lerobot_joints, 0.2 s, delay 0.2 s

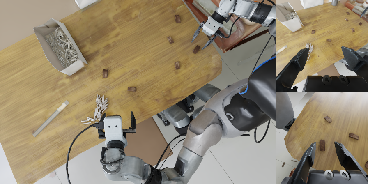R joints -77 -60 74 13 47 -3 77, 264 -69 43, -29 65 -70, 92 39 -2, 47. L joints 57 70 90 -4 -47 42 -81, 164 353 144, 70 -39 -60, -47 -88 2, 82. Camera 116 299 742, 14 -7 -99, -50 -87 -1
{"right_j1.pos": -77.3, "right_j2.pos": -60.3, "right_j3.pos": 73.8, "right_j4.pos": 13.1, "right_j5.pos": 47.4, "right_j6.pos": -2.6, "right_j7.pos": 76.8, "right_grip.pos": 57, "left_j1.pos": 56.9, "left_j2.pos": 69.8, "left_j3.pos": 89.7, "left_j4.pos": -3.5, "left_j5.pos": -46.5, "left_j6.pos": 42.4, "left_j7.pos": -81.1, "left_grip.pos": 100}

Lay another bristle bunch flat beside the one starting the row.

{"right_j1.pos": -75.2, "right_j2.pos": -60.8, "right_j3.pos": 73.1, "right_j4.pos": 13.5, "right_j5.pos": 48.2, "right_j6.pos": -6.7, "right_j7.pos": 78.5, "right_grip.pos": 58, "left_j1.pos": 56.9, "left_j2.pos": 69.8, "left_j3.pos": 89.7, "left_j4.pos": -3.5, "left_j5.pos": -46.5, "left_j6.pos": 42.4, "left_j7.pos": -81.1, "left_grip.pos": 100}
